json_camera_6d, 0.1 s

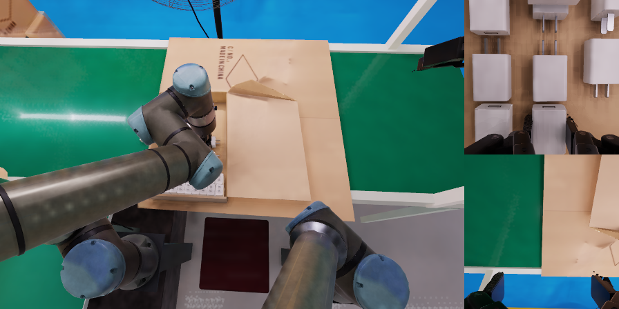R 376 -158 398, 5 -16 99, -100 -3 5, 87. L -79 -46 762, 3 35 94, 1 -94 35, 34. Camera 750, -2 -36 -93
{"right": {"position": [0.376, -0.158, 0.398], "rotation": [-0.019, 0.986, 0.165, -0.998, -0.028, 0.048], "gripper": 0.087}, "left": {"position": [-0.079, -0.046, 0.762], "rotation": [-1.000, -0.002, 0.029, 0.012, -0.936, 0.353], "gripper": 0.034}}

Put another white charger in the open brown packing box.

{"right": {"position": [0.376, -0.158, 0.398], "rotation": [-0.019, 0.986, 0.165, -0.998, -0.028, 0.048], "gripper": 0.088}, "left": {"position": [-0.080, -0.049, 0.751], "rotation": [-1.000, -0.003, 0.027, 0.012, -0.933, 0.359], "gripper": 0.049}}
